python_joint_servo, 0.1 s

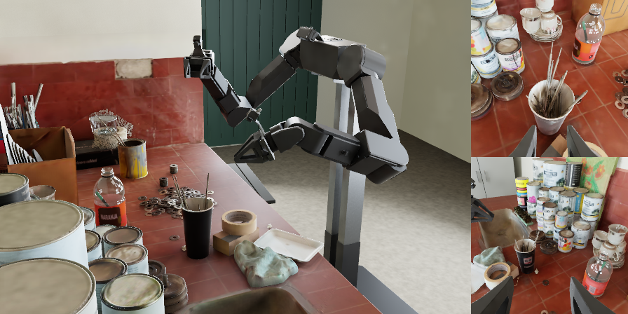R joints -45 14 15 -101 -59 21 64, 614 -40 440, 50 85 -18, 86 -50 1, 46. L joints 23 -48 2 89 58 -22 -53, 631 399 296, 82 -34 -46, -38 -92 1, 23. Torso joints 0. Base. Camera 1147 1648 792, -35 -87 -34, -93 38 0
right.servo_j([-0.794, 0.252, 0.263, -1.761, -1.028, 0.364, 1.124])
right.gripper.move(0.046)
left.servo_j([0.395, -0.837, 0.030, 1.557, 1.008, -0.388, -0.924])
left.gripper.move(0.023)
torso.move(0.000)
base.move(0.000, 0.000, 0.000)

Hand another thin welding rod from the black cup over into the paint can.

left.servo_j([0.395, -0.837, 0.025, 1.555, 0.995, -0.454, -0.893])
left.gripper.move(0.028)
